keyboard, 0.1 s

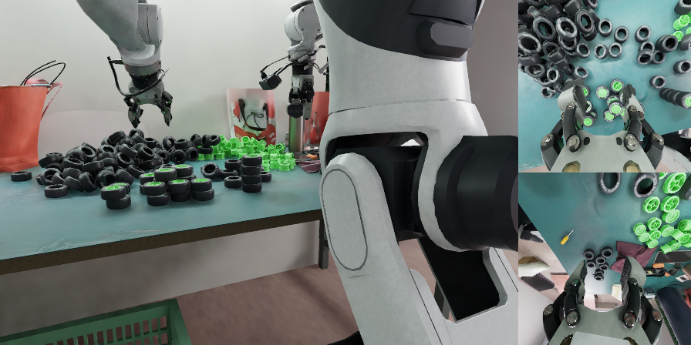R 119 67 999, 0 100 -1, -34 1 94, 62. L -266 73 880, -7 83 56, 99 0 12, 63. Camera 248, 0 23 97, 100 0 0

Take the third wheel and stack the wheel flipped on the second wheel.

R> d9 r3 w10
